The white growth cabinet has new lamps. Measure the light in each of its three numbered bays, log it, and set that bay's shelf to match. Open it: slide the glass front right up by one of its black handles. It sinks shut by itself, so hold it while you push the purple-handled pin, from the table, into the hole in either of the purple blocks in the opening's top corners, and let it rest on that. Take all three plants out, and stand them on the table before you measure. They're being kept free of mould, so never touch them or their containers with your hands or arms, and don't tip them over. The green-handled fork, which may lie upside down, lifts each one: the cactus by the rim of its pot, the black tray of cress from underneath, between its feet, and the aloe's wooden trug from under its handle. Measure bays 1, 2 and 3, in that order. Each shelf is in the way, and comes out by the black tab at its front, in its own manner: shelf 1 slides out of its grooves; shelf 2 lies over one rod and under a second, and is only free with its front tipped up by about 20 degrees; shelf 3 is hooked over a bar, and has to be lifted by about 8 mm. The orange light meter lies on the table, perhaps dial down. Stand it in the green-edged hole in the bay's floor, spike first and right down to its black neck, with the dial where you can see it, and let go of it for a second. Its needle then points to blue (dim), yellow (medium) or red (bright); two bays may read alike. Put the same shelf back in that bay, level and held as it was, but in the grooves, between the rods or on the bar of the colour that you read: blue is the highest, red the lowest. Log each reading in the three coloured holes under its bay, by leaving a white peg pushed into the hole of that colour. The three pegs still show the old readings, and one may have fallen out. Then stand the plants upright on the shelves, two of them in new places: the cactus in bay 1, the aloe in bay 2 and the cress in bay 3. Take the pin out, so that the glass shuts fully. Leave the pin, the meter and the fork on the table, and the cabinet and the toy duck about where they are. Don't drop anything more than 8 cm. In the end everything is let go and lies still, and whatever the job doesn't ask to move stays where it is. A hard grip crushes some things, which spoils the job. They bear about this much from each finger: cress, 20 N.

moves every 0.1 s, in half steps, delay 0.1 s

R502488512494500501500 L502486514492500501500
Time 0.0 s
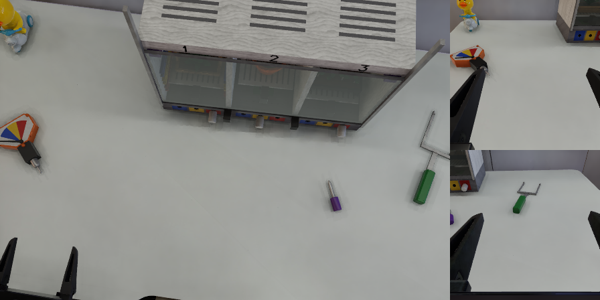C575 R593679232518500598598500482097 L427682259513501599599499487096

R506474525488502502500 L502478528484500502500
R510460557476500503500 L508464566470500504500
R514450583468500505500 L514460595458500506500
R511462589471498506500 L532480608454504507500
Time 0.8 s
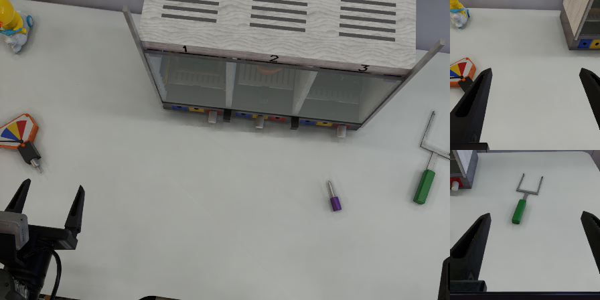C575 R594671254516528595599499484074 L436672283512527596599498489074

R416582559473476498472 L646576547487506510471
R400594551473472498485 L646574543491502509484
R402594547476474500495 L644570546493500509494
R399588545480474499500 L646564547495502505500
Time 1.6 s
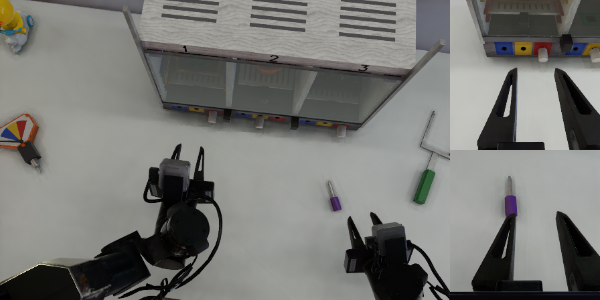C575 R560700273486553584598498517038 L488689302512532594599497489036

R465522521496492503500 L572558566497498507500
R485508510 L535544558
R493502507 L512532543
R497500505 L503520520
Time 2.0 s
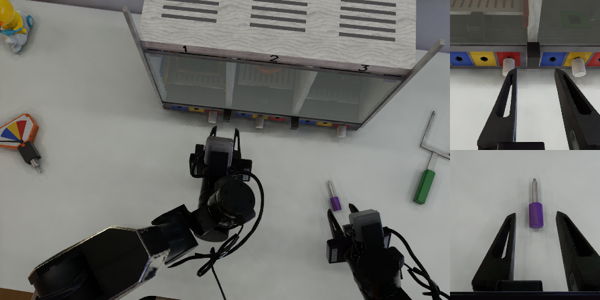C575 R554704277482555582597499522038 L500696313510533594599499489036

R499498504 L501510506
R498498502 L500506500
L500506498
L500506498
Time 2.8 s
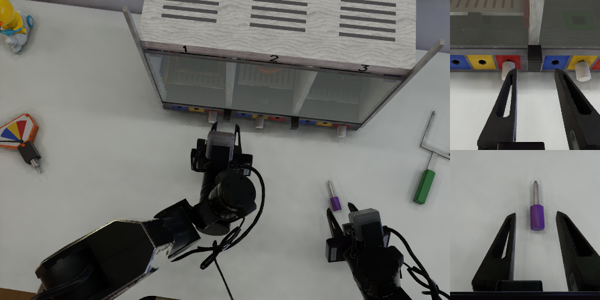C575 R553704277481554582597500522038 L500697315510533594599499490036

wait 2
R507516503498500498500 L500506514
R515532506495500497500 L500512528
R514540510 L501510536500500500500
R510540513498500498500 L504506538
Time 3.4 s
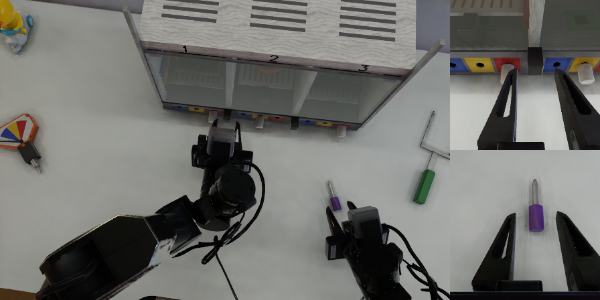C575 R554707278481555581597500523038 L501699318510533594599500489036

R502528512 L503500524500500500464
R503520508500500498500 L501500510500500500464
R501508504502500500463 L500498502500502500478
R502506500500500500463 L500498502500500500486
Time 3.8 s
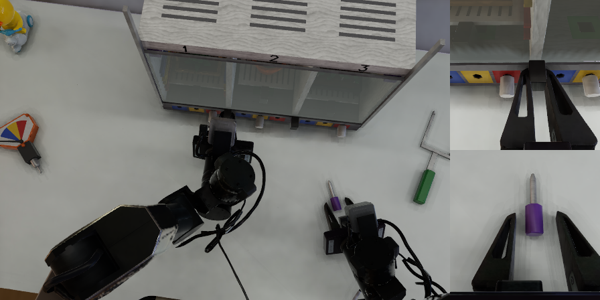C575 R554711281481555581597500523030 L501700321510534594599500489014

R502502500500500500478 L500480502502500498486
R500502500500498500487 L502462502502502498486
R499476504502500502487 L503430504503500495490
R499450510506502501487 L505394503505500493490
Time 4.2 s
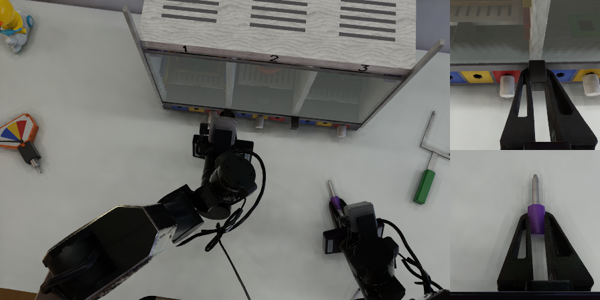C575 R553711281480554581597500524014 L501699321510536593599501489014

R501408518510504503490 L505356503509500491490
R501382522509508505490 L505336503510500488490
R504364530507516505490 L505332503510500488490
R507358535507522503490 L505332503510500488490
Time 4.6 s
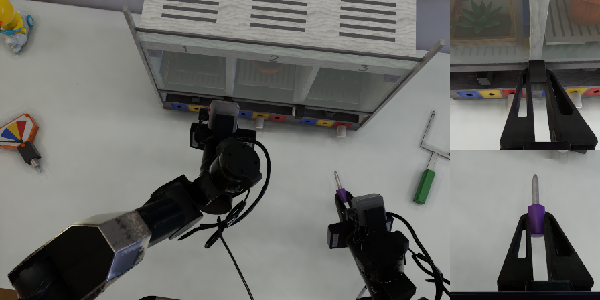C575 R554696283483553583598501520014 L501681321510538592599503489014

R509356537504522501490 L503334504510500488490
R511356537504522501490 L503336504510500488490
R516362540504524501490 L502360502510500488490
R518372540502524502490 L504382501509500491490
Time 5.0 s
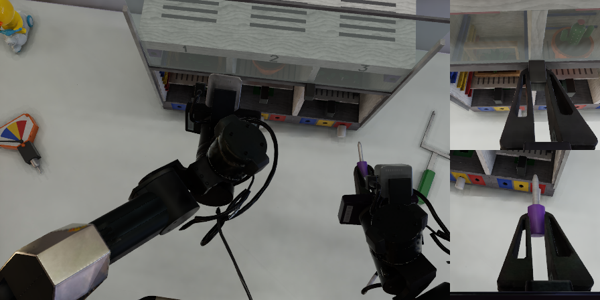C575 R556670290497553585600501503014 L501658321510538592599503489014

R520398540498522500490 L502414502507500493490
R520420540498520498490 L500438502507500493490
R516456540498512498490 L500460502507500493490
R510484541 L502468502507500493490
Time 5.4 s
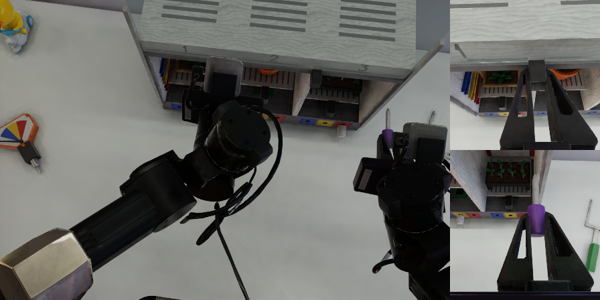C575 R560652297509553584599501489014 L501648321510537592599503488014

R507502533 L502470500505500493490
R502504528498498498490 L502472500505500493490
R500500514 L502472502507500493490
R505500505 L502474502507500493490
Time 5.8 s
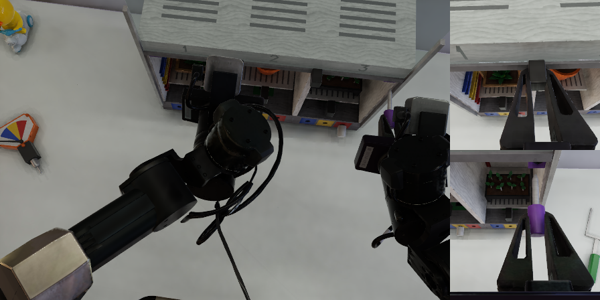C575 R560651303509554584599500489014 L501648321510538592599503489014

R504500499 L500474502507500493490
L500480502505498495490
L502486500
L502492500
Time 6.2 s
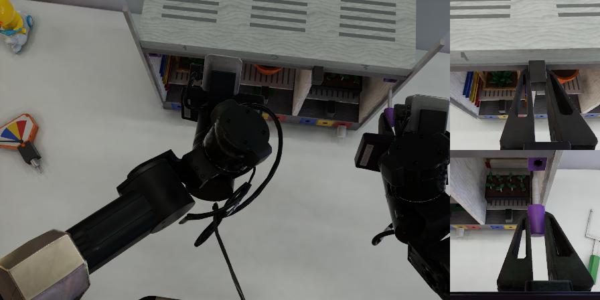C575 R560651304509554584599500489014 L501645321510535593599501489014

hold
hold
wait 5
R503504506
R505506509
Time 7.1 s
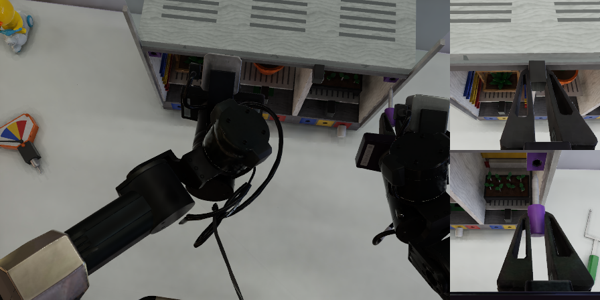C575 R560651304509554584599500489014 L501644321510535593599501489014

R506502515504500499490
R505498519
R503498522
R503500524
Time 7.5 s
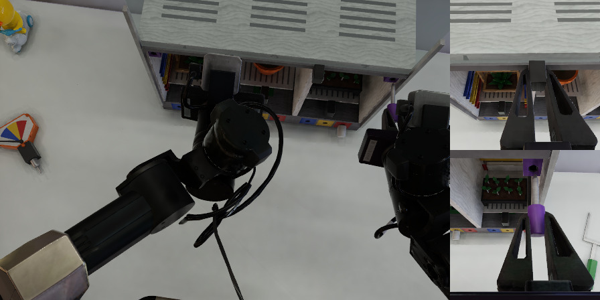C575 R562652306509553584599499489014 L501644321510535593599501489014

R502500526
R502500528
R504500526
R503500524
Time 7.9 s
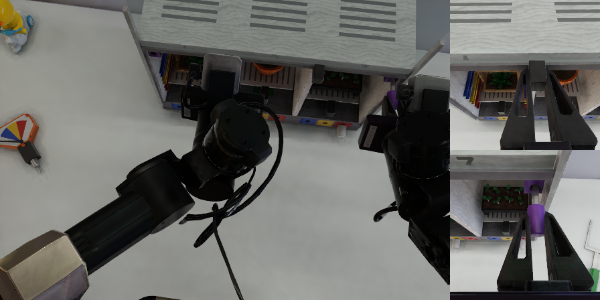C575 R562651311509553584599500490014 L501644321510535593599501489014

R502500514
R501500506
hold
hold
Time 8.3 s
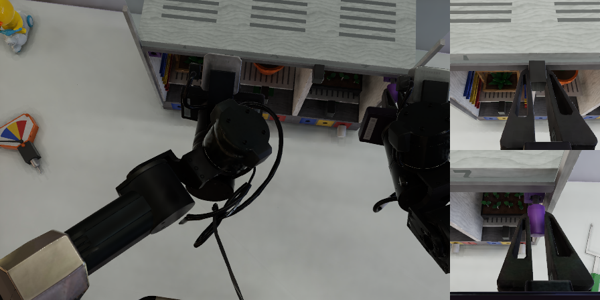C575 R562651313509553584599500489014 L501644321510535593599501489014

L498508500
L496514501
L498522500
L498532498
L496534501
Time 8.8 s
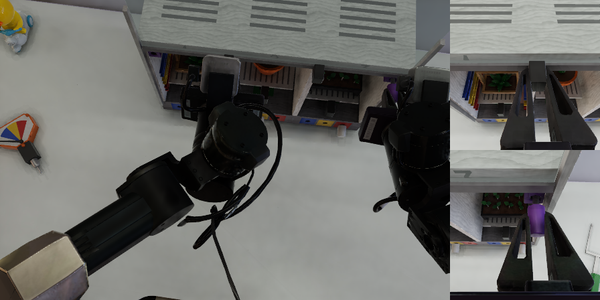C575 R562651313509553584599500489014 L501644321510532594599499490014

L496534501495500505490
R500500500500500500523 L498530500495500505522
R500500500500500500523 L496526501495500505522
R500500500500500500518 L496526499493500507518
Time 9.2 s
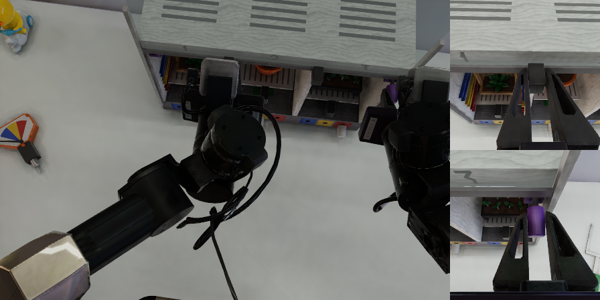C575 R562651313509553584599500489026 L501645322511530595599497490025

L493532497491500509500
L493532497491500509500
L493532497491500509500
L495524497495500507500
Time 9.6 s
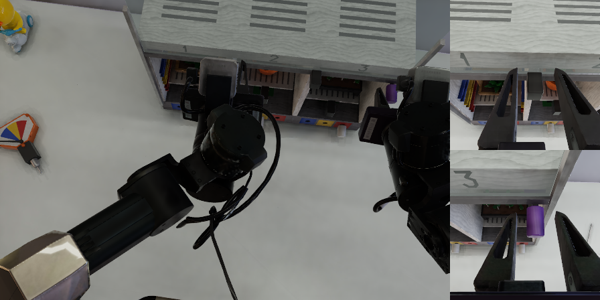C575 R562651313509553584599500489036 L501646322511531594599497490035

L498516498497500505500
L500510498
R495498481 L501504480498502502500
R490498461 L504502459498504502500
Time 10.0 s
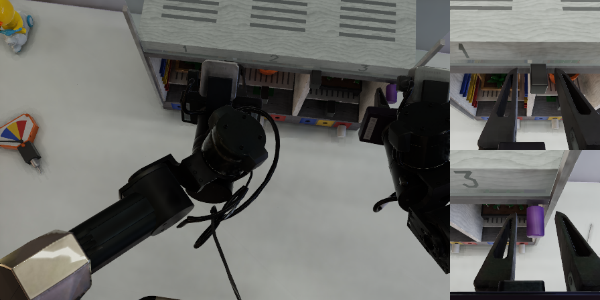C575 R562651313509553584599500489036 L501648321510533594599499490035

R493504438500500500507 L494506432498504502506
R501512425500500500507 L482504416498502502506
R532546441500508500500 L457530415494502501500
R557574461502514500500 L440554422490502501500
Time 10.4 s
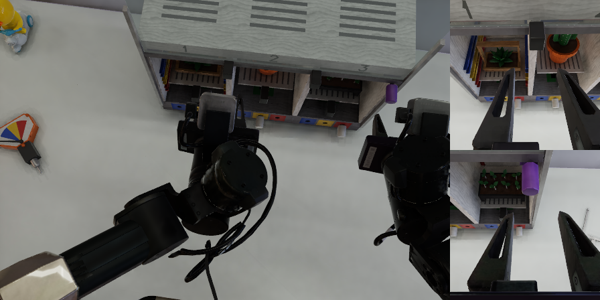C575 R563654302511553584599499488042 L499652309510536593599501489041

R575606471499518496500 L426572426486500502500
R580618468499520496500 L424576426484500502500
R580620468499520496500 L433568431486502500500
R578618468501520496500 L439560440488502500500
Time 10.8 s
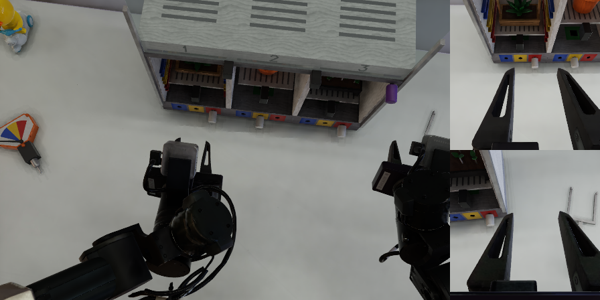C575 R576673297521552583597498476042 L486666296509546589599501489041

R578616468502520498500 L458538460494500499500
R576620467500520498500 L474520475
R569606472500518498500 L490508489
R561592477502514498500 L495502497
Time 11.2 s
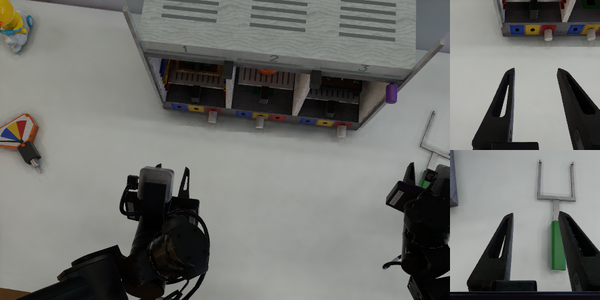C575 R590694293533548581593499463042 L479674289509550586599500489041

R541556488504510499500
R525532492502506502500
R510508499
R504502499
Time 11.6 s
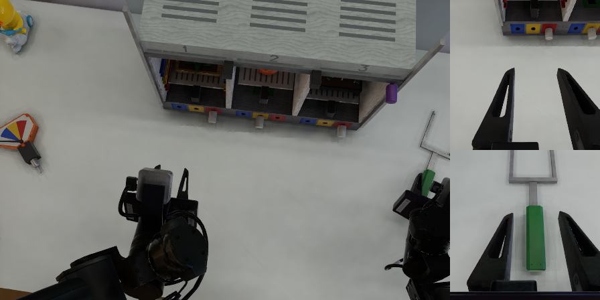C575 R598703291538546580591499458042 L479674289510550586599500489041

hold
hold
hold
R503518508
R506538513498500498500
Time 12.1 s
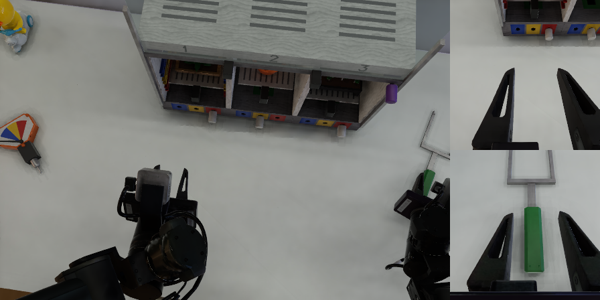C575 R598704291538545581590500457042 L478674289510549586599500489041

R506544513496500499500
R504532514500498500500
R503514508502500500460
R504506499500500500460
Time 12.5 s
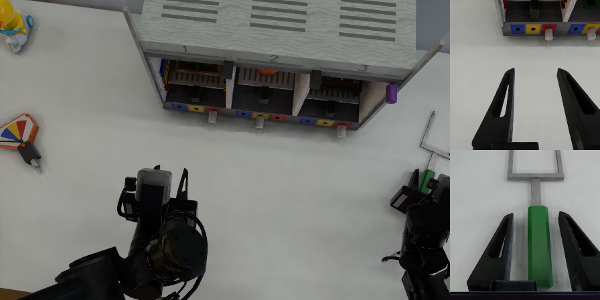C575 R599710294537545581591500458035 L479674289510549586599500489041

R502500500500500500473
R500498500500500500484
R500498500500500500484
R500498500500500500484
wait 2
R499472504504500499490
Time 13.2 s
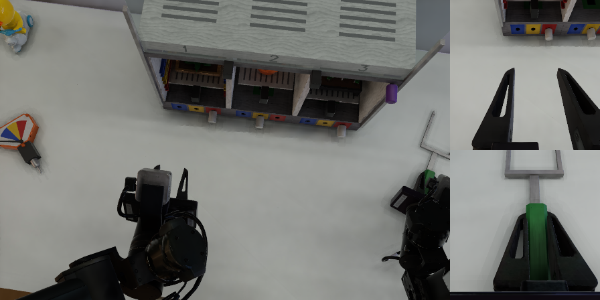C575 R599711294537546581591500458018 L479674289510549586599500489041

R497448508508500501490
R488428500508498501490
R478424487506496499490
R456434462504492499490
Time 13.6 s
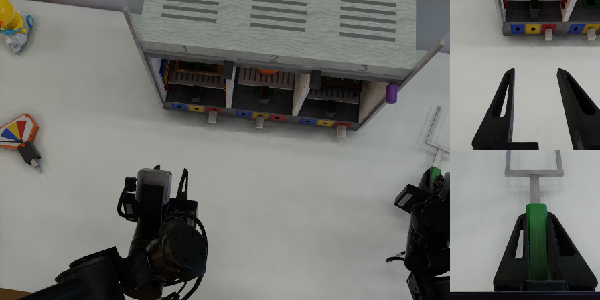C575 R598702293537545581591500459018 L479674289510549586599500489041

R437448445502488502490
R407452443500482502490
R385454446500478500490
R367460463502474500490
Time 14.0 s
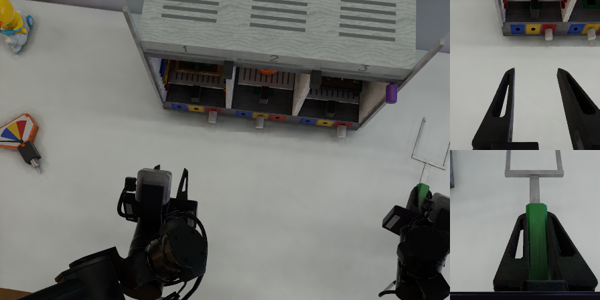C575 R585693283531545584594500465018 L479674289510549586599500489041

R358470472500474502490
R360486484498474500490
R364494494500474498490
R391504504500482498490
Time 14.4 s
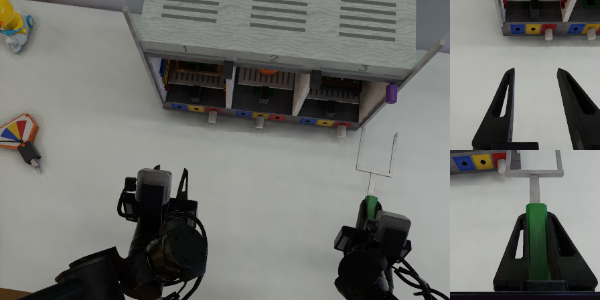C575 R560687278517545588598501480018 L479674289510549586599500489041

R417508510498486498490
R457506539498494500490
R485504565
R507504576
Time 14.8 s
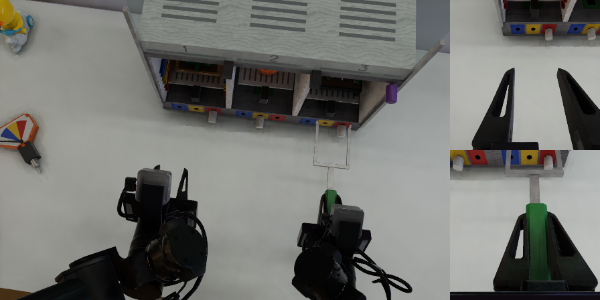C575 R546688280510546588599500489018 L479674289510549586599500489041

R510504571
R507512547500500500490
R504516528
R501514510
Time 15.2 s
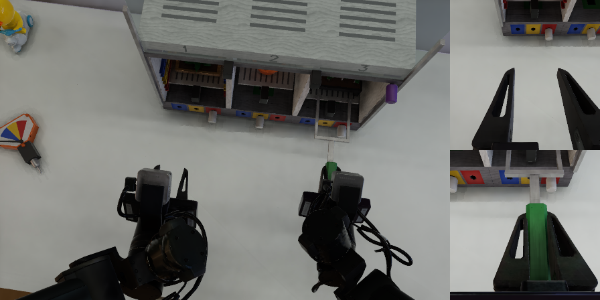C575 R547690293510545589599500489018 L479674289510549586599500489041

R501506504
hold
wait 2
R501500518
R501496536502502500490
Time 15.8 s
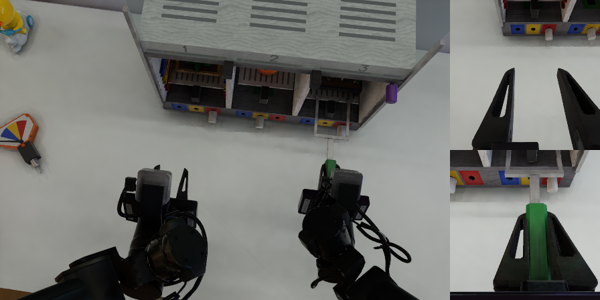C575 R547691294510546588599500489018 L479674289510549586599500489041

R506496558
R508496570
R511498573
R510500569
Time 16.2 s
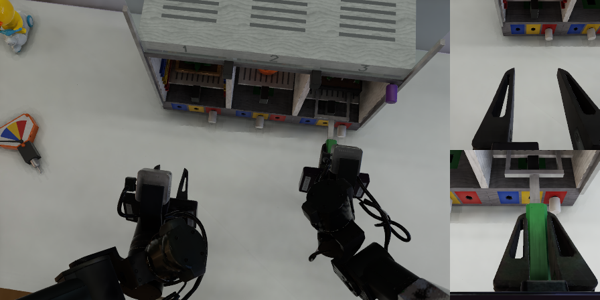C575 R548690305510545589599500489018 L479674289510549586599500489041

R505500550
R503498534
R500484514
R501470506502498502490
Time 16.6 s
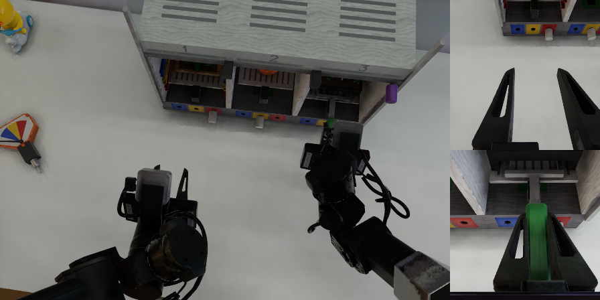C575 R549690314511545589599500488018 L479674289510549586599500489041

R500468500
R502472500
R500482500
R500488502
